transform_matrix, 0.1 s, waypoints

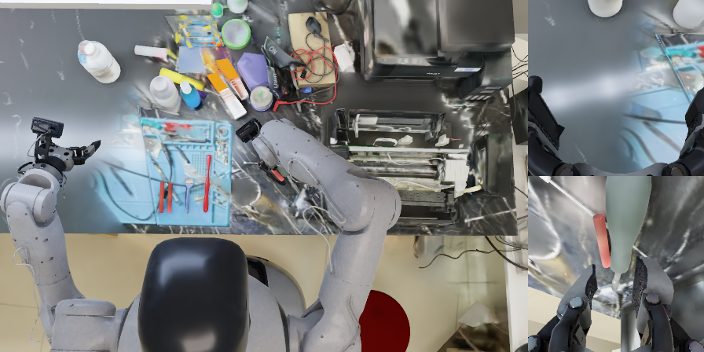R 419 -134 67, -4 -2 -100, 68 -73 -1, 36. L 447 404 173, 77 -13 -62, -16 -99 1, 121. Camera 193 -103 1484, 13 0 -99, 4 -100 0
right matrix: 0.734 0.678 -0.036 0.419 0.678 -0.735 -0.018 -0.134 -0.038 -0.011 -0.999 0.067; gripper: 0.036
left matrix: 0.617 -0.162 0.770 0.447 -0.093 -0.987 -0.132 0.404 0.782 0.010 -0.624 0.173; gripper: 0.121

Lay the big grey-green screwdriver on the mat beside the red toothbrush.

right matrix: 0.763 0.645 -0.036 0.420 0.645 -0.764 -0.025 -0.141 -0.044 -0.004 -0.999 0.062; gripper: 0.037
left matrix: 0.617 -0.162 0.770 0.447 -0.093 -0.987 -0.133 0.404 0.782 0.010 -0.624 0.173
